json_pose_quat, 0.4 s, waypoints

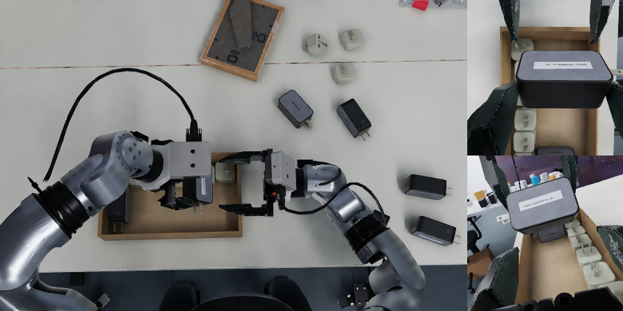R 270 18 118, 2 100 -2, 100 -2 0, 72. L 265 74 151, 0 -48 -88, -100 0 0, 66. Camera 54 11 917, 31 -1 -95, -2 -100 0
{"right": {"position": [0.270, 0.018, 0.118], "rotation": [0.491, -0.511, -0.499, -0.499], "gripper": 0.072}, "left": {"position": [0.265, 0.074, 0.151], "rotation": [0.176, 0.686, -0.684, 0.178], "gripper": 0.066}}

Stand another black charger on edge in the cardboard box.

{"right": {"position": [0.331, -0.050, 0.095], "rotation": [0.363, -0.677, -0.428, -0.477]}, "left": {"position": [0.263, 0.123, 0.144], "rotation": [0.077, 0.704, -0.701, 0.082], "gripper": 0.055}}
